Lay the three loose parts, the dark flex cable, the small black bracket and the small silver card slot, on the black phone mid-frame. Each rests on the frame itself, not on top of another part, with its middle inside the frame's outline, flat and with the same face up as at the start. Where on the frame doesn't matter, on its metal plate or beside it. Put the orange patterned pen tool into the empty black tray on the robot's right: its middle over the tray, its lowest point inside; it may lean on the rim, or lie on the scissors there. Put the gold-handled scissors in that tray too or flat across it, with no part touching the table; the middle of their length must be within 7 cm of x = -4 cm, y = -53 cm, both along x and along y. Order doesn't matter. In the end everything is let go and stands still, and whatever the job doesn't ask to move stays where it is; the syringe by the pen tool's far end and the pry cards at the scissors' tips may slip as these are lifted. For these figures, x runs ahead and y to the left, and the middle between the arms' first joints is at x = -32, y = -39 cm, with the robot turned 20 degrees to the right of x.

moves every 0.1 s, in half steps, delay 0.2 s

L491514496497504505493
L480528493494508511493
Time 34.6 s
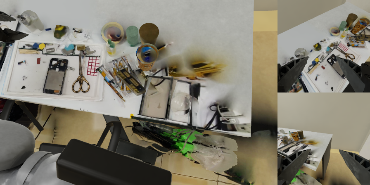C575 R628661249484526595599501516078e573615159 L399664351542583536567498426079e375572261

L465552488488514521489
L456568484484518525492
L448582481483522528481
L443590480480524532485
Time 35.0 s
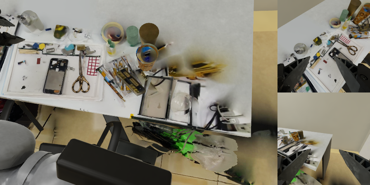C575 R628661249484526595599501516078e573615159 L392674348533591526559502419066e375578264

L443592480481522532485
L450592483483520528492
L456590484483520528482
L468586490484520525485
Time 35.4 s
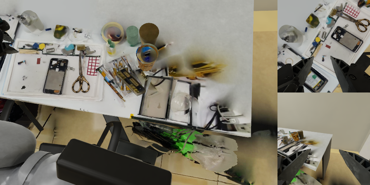C575 R628661249484526595599501516078e573615159 L378692343511599508543502410044e377591270

L484572493490512514492
L497562496
L498534498
L502512498
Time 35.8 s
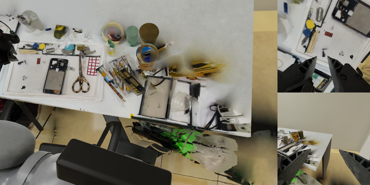C575 R628661249484526595599501516078e573615159 L373707341500600500534500406030e381603275

hold
hold
L500504498
L497506496
L499508494
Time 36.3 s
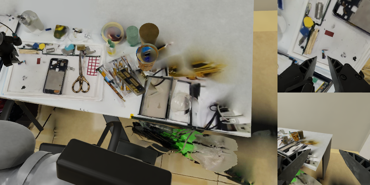C575 R628661249484526595599501516078e573615159 L373709341500600500534500406030e382605275

L501510494
L501512494
L501510492
L501508494
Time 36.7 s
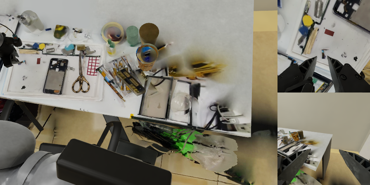C575 R628661249484526595599501516078e573615159 L373710341500600500534501406030e382605275

L499508496
L500510498
L502512498
L502508498
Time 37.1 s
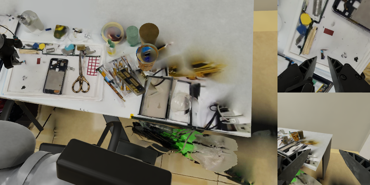C575 R628661249484526595599501516078e573615159 L372712340500600500534500406030e382606275

L500508498
L498508498
L500508498
L500506500
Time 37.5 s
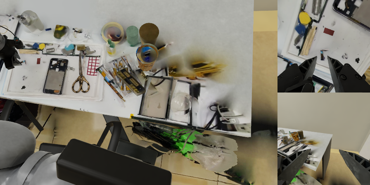C575 R628661249484526595599501516078e573615159 L372713340500600500534500406030e382607276

L500504500
L502504500
L502504500
L500504500
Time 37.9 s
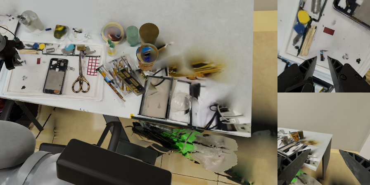C575 R628661249484526595599501516078e573615159 L373714340500600500534500406029e383607276

L500504500
L500504500
L502506500
L500500500
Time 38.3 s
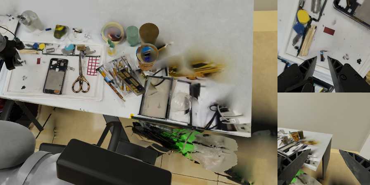C575 R628661249484526595599501516078e573615159 L372714340500600500534500406029e383608276

hold
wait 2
L500502500
hold
L500502500500500500472
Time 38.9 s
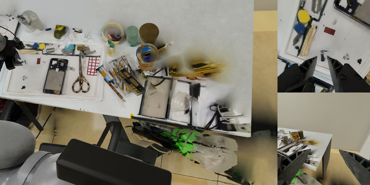C575 R628661249484526595599501516078e573615159 L372714340500600500534500406029e383608276

L500502500500500500472
L502502498500500500486
L502502498500500500487
L502502498500500500487
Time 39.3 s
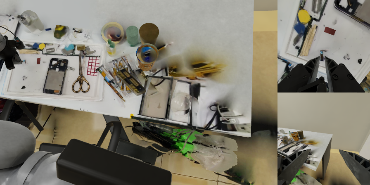C575 R628661249484526595599501516078e573615159 L372714340500600500534501406014e383608276

L500502498500498500487
hold
hold
hold
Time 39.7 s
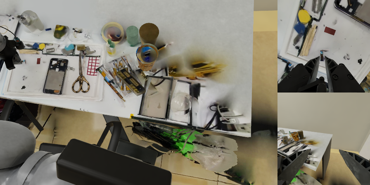C575 R628661249484526595599501516078e573615159 L372714340499600501534501406014e383607276

hold
L502482498500504500490
L502462498500510500490
L519452494500514500490
L541456488500518500490
L577476478500522498490
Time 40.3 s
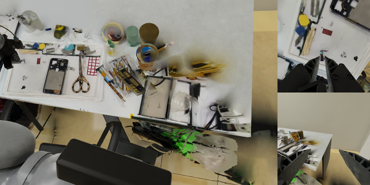C575 R628661249484526595599501516078e573615159 L374709340499600500529501404014e381603274

L598490470500524500490
L611498463498526500490
L612498465500528500490
L597504472500524498490
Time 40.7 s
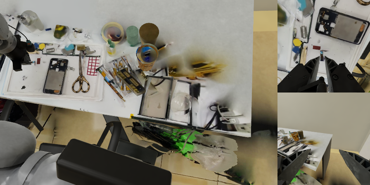C575 R628661249484526595599501516078e573615159 L393706334499600500512500401014e379598272

L581510477500520498490
L548524487500510500490
L522534496
L502526500
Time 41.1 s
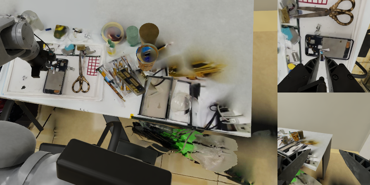C575 R628661249484526595599501516078e573615159 L409708329500600500498500400014e379600273

L500516500
L498508502500500500514
L498502500500500500511
L498500500500500500508
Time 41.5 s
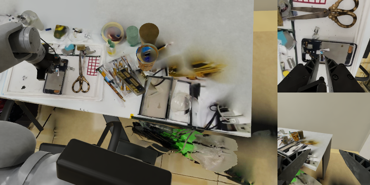C575 R628661249484526595599501516078e573615159 L409712329500600500498500400016e380602273

hold
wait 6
L498480500500508500500
L498462500502514500500
L472464489502530500500
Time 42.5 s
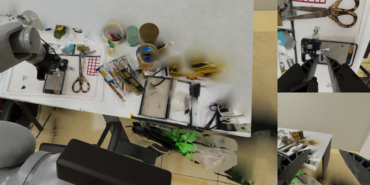C575 R628661249484526595599501516078e573615159 L409711328500600499496499400024e380601273

L446474473500544500500
L415488457500550502500
L403496449500556502500
L394502442499554504500
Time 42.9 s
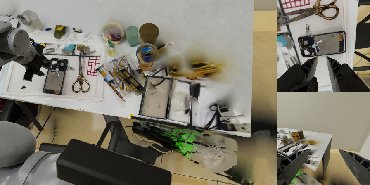C575 R628661249484526595599501516078e573615159 L400706325502600501466502406024e377591270

L400504443498552502500
L425518457498538502500
L448532471499524504500
L481524485498512500500
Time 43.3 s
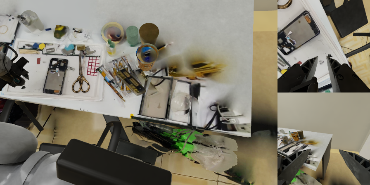C575 R628661249484526595599501516078e573615159 L381707315500600501434501425024e375582266

L497510492
hold
hold
hold
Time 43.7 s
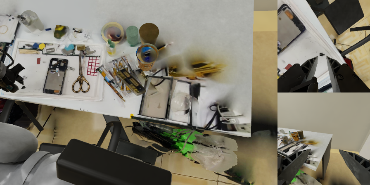C575 R628661249484526595599501516078e573615159 L379710313500600500430500428024e375583266

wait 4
L502510500500500500507
L504518499500500500507
L502520500
L500518498
L498514498
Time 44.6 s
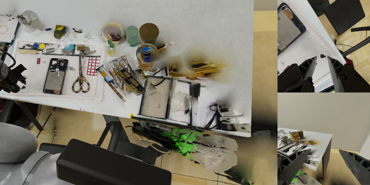C575 R628661249484526595599501516078e573615159 L380713313501600500430500428030e375585267

L497510496
L498504498
L498502498
L498502498500500502470
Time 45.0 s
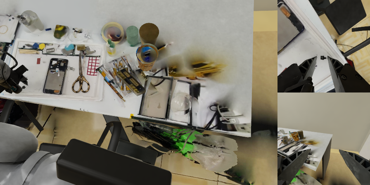C575 R628661249484526595599501516078e573615159 L380714313501600500430500428030e375586267

L498502498500500502470
L497502494500502500485
L497502494500502500485
L497502494498500500485
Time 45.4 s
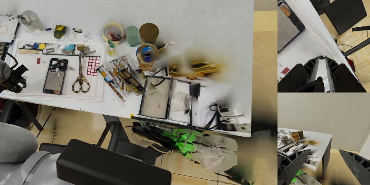C575 R628661249484526595599501516078e573615159 L380714314501600501430501428016e375586267

L497502494
L499502496
L499502496
L499502496
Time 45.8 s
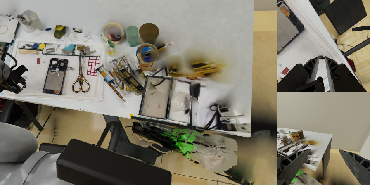C575 R628661249484526595599501516078e573615159 L380714313501600500430501428016e375586267

L499502496
L499502496
L499502496
L499502496
L499482496500496502490
L499462496500492502490
L521452502500488500490
L545456510500484500490
L586474515502482500490
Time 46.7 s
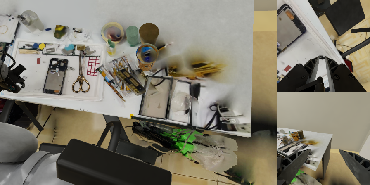C575 R628661249484526595599501516078e573615159 L381709312500600500435500424016e375583266

L609488517502480500490
L614502513501484496490
L598508514502486498490
L558522508500492498490
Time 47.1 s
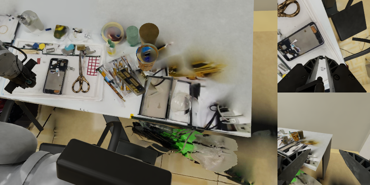C575 R628661249484526595599501516078e573615159 L399706315499600500446500416016e376585267

L529534505
L503528504
L500518498
L498508500500500500514
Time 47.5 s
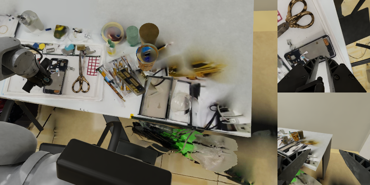C575 R628661249484526595599501516078e573615159 L407711316500600500449500414016e376592269

L498502498500500502511
L500500498500500502508
hold
hold
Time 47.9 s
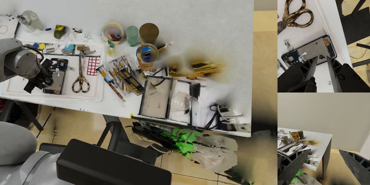C575 R628661249484526595599501516078e573615159 L407712316500600500449500414026e377593269

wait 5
L500480502
L503458504
L539462534
L572478560
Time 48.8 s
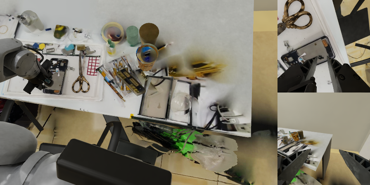C575 R628661249484526595599501516078e573615159 L407708315499600499449499414026e377594270

L601492575
L604496578
L582514560
L557530542
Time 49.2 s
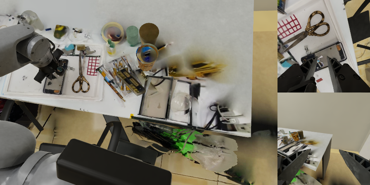C575 R628661249484526595599501516078e573615159 L422706327498600499449498414026e381602274

L524522520
L509506506
L501500504
hold
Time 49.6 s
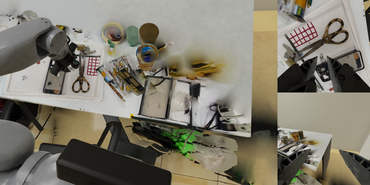C575 R628661249484526595599501516078e573615159 L430710332500600500449500414026e386611279

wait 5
L500502502
L500506502
L502510502
L502510500
L502506500
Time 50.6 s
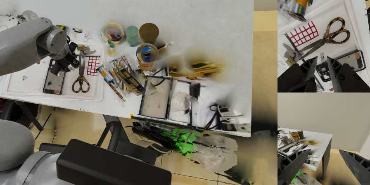C575 R628661249484526595599501516078e573615159 L430711333500600500449500414026e386612279

L500506500
L500510498
L500510498
L500508498
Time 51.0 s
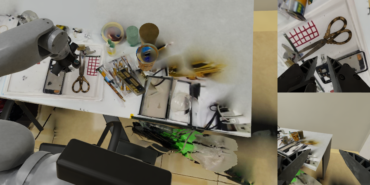C575 R628661249484526595599501516078e573615159 L430712333500600500449500414026e387612279

L500508498
L500508498
L500506498
L500506498
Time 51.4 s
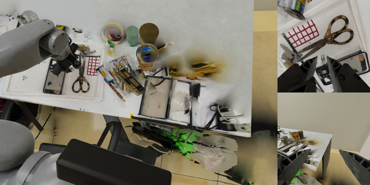C575 R628661249484526595599501516078e573615159 L430714333500600500449500414026e387613279

L500506498
L499506496
L500504498
L500504498
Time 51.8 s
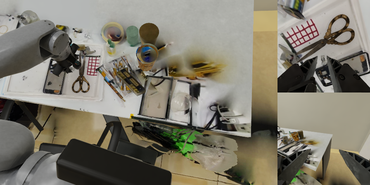C575 R628661249484526595599501516078e573615159 L430714333500600500449500414026e388613279

L500500500
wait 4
L500502500
L500502500500500500474
L500502500500500500474
L500502498500500500488
L500502498500500500492
